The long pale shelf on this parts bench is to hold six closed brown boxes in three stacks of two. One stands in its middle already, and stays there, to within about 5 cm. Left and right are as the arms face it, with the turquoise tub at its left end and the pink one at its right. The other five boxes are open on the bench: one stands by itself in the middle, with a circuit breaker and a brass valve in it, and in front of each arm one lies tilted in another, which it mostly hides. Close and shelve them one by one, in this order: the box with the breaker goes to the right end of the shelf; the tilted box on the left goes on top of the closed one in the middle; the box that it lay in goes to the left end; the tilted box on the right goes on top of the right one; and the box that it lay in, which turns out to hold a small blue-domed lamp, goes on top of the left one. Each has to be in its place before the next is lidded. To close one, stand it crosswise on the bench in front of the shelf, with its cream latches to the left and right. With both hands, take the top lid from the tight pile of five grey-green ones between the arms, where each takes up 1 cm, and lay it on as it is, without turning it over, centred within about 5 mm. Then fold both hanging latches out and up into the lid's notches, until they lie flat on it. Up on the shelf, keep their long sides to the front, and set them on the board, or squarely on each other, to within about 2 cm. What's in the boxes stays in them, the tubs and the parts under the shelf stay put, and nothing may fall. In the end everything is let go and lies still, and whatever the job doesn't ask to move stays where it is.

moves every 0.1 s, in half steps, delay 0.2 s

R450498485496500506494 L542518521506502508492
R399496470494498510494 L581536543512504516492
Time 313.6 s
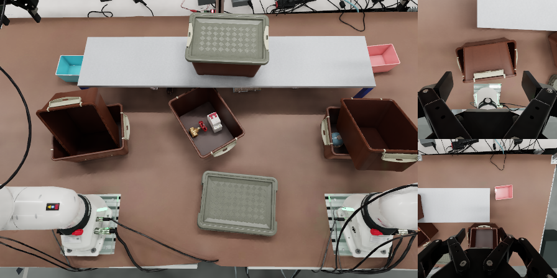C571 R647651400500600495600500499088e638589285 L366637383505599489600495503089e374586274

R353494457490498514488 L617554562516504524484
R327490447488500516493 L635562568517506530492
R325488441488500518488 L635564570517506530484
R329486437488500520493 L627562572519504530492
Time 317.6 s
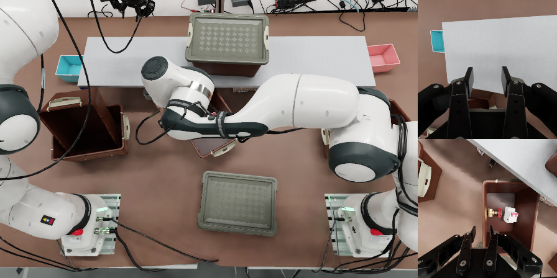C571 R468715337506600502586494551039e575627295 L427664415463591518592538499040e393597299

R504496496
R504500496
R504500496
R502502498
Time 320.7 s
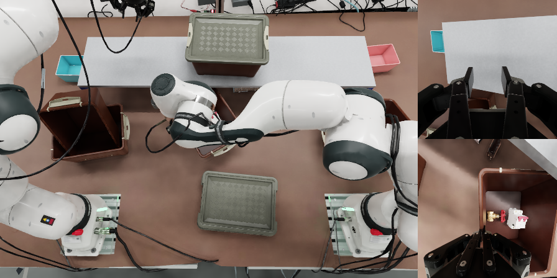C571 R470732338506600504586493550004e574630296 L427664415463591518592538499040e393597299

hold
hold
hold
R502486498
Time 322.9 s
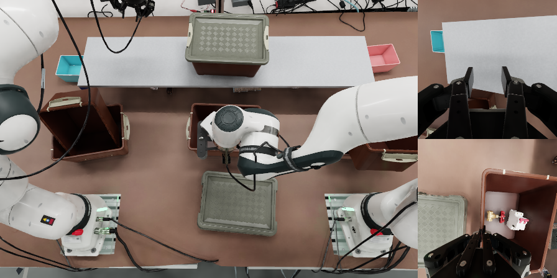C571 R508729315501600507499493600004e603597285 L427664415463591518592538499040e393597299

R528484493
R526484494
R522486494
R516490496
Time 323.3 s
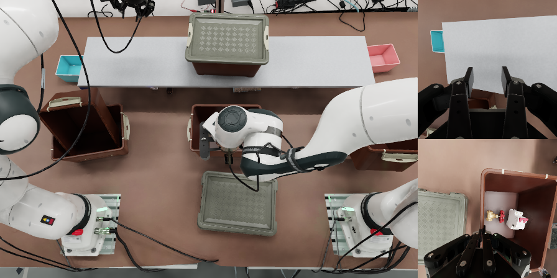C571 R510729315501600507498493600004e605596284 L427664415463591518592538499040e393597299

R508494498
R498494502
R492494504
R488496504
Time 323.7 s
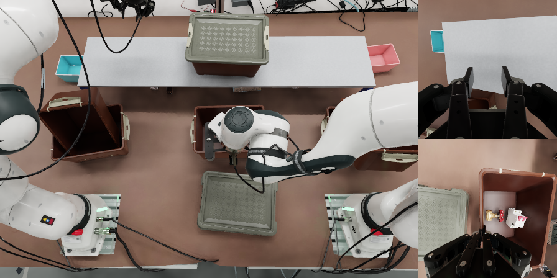C571 R514728314501600507498493600004e607594282 L427664415463591518592538499040e393597299

R490496504
R492498504
R492498504
R494498504
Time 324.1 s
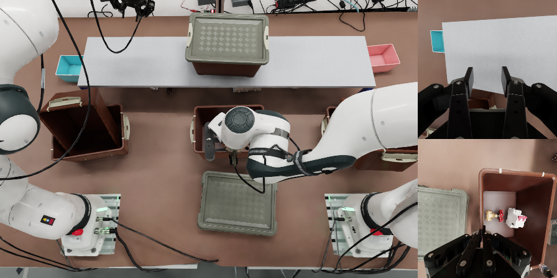C571 R513727314500600507498493600004e607594281 L427664415463591518592538499040e393597299

R494500502
hold
hold
R500504500
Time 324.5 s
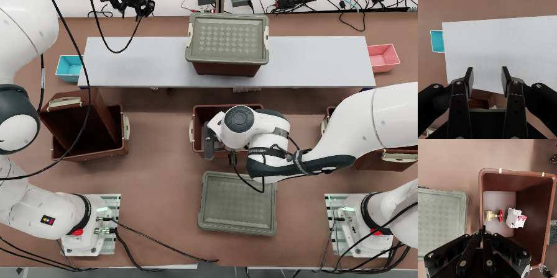C571 R512727314500600507499493600004e607594281 L427664415463591518592538499040e393597299

R500504500
R500504500
R498504500
R498504500
R498504500
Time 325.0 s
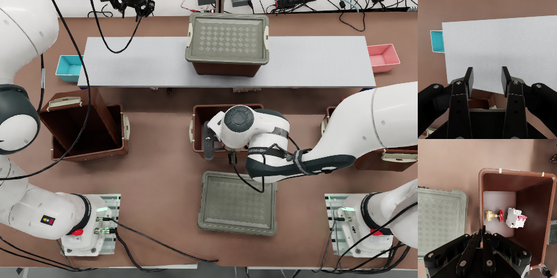C571 R513727314500600507499493600004e607594282 L427664415463591518592538499040e393597299

hold
hold
hold
hold
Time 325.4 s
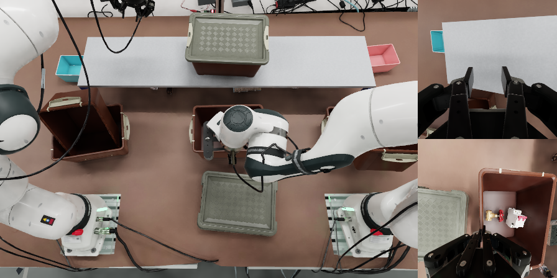C571 R512727314500600507499493600004e607594282 L427664415463591518592538499040e393597299

hold
R502506500 L517514456498500496500
R502514500 L534530413494502494500
R502522500 L546542371492500490500
R500528500 L551548347492500490500
R500526502 L547550339492500490500
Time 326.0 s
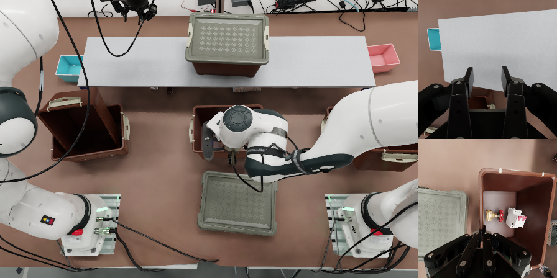C571 R512728314500600506499494600004e607594282 L431666410464592517593537497040e392596296

R500526500 L545550339492500490500
R500524500500502502531 L543550341492498488500
R500524500500502502531 L543550343492498488500
R500498500500504502531 L543550345492498488495
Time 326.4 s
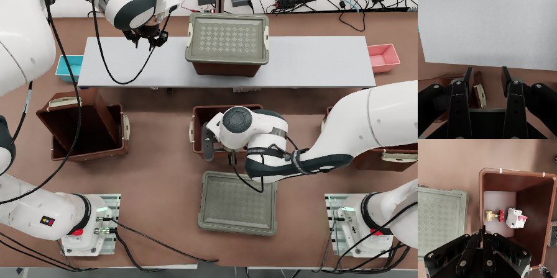C571 R512728314501600507497493600004e606595283 L440673388468594514594533495040e390591284

R502472498500504502519 L543550347492498488495
R506450492500506500506 L545548349494498488494
R514434484498510500500 L547546351494498488500
R537440463498530500500 L547546351494500486500
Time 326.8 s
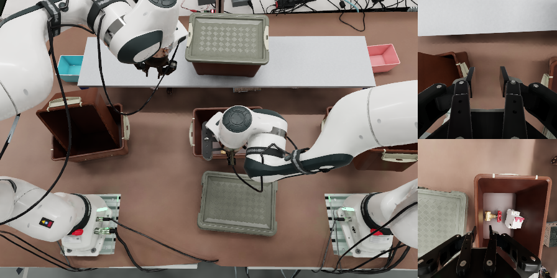C571 R511727315499600508498492600035e607594282 L447681366473596509596528493035e388587273

R557452449498546502500 L547544351492500486500
R579476431498566504500 L547544351492498486500
R597494420498580506500 L547542353492498488500
R608502412500588508500 L549542355492498488500
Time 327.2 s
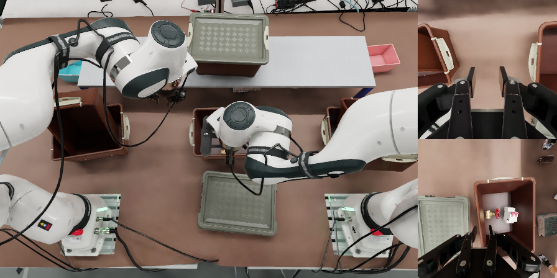C571 R511717312499600508512492599035e611591276 L455689344477597506597523491034e386586263

R610504412502592510500 L551542355492498486500
R610502414502592510495 L553540355492498486500
R610500418504594510495 L551540357492498486500
R605500424504592510493 L550542365494498486495
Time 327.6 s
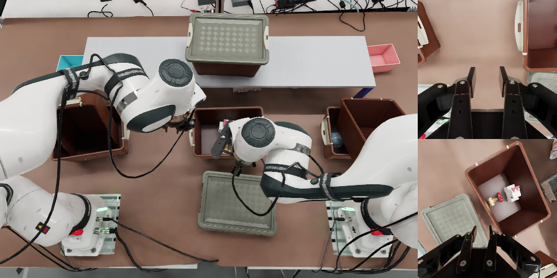C571 R522717301499600508552494585035e620588265 L463696322482598502598518489034e384586256

R603500426504592510500 L548544373494498486495
R597510428502586510500 L548548383494498488495
R593520432502582510500 L546552391494498488500
R585534434500574508500 L546558403496498488500
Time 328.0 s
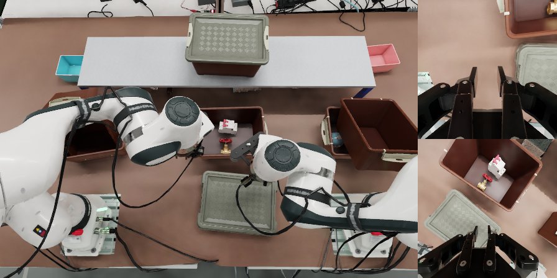C571 R534717288500600508585496553029e630586252 L471704302487599500599513488029e383586252

R577544437498570506500 L548564409494498488500
R569558439494560506500 L547574421494496490500
R561570441490554506500 L549582431494496490500
R555576443488550504500 L549586437494496492500
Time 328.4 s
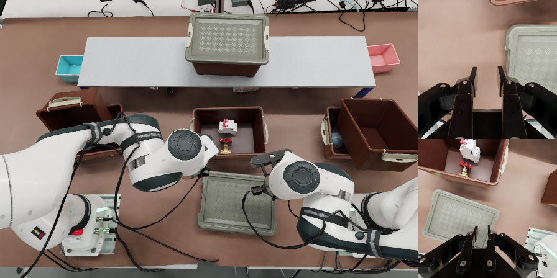C571 R544721277501600507598498519029e637587243 L476713288492600501599508488029e384586251

R553582443488548504500 L549590443496498492500
R539562457490536502500 L549590443496498492500
R529544473492522500500 L549590441496500492500
R518524486494514500500 L539566455496498496500
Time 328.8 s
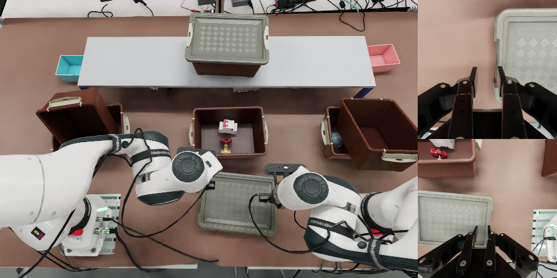C571 R550730269500600503600500497029e638588242 L481724280497600502599503488029e390587257

R512514494496510502500 L529540469494498498500
R510512496498508502500 L522518484
R510510496498508502500 L522502494
R512510496498506502500 L520496498
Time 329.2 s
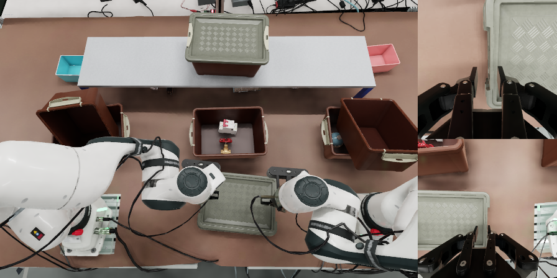C571 R552733267501600501600499492029e636587243 L484734274499600501599501488029e398589265

R510508496 L518496498
R506506498 L514498498
L510502498
L504504498
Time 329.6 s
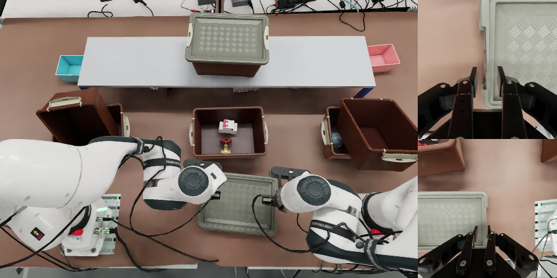C571 R553734266500600500599500489029e636587243 L486734274500600501599500489029e398589266

L500506498
L498504500
hold
hold
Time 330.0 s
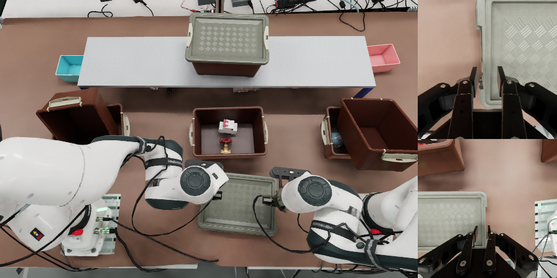C571 R553735266500600500599500489029e636587243 L487734273500600500599500489029e399589267

hold
hold
hold
hold
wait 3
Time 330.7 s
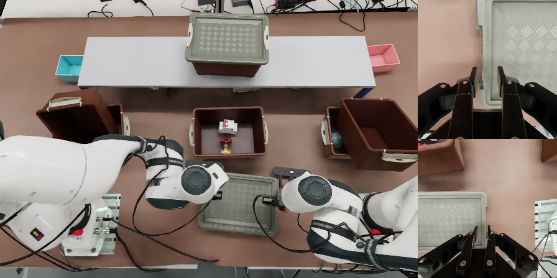C571 R553734266500600500599500489028e636587243 L487735273500600499599500489029e400590267

R500512500 L498510500
R500526500 L498524500
R500540498 L498538500
R504552500 L500550496
R506550502 L502552492
R506544506 L504550490494498498500
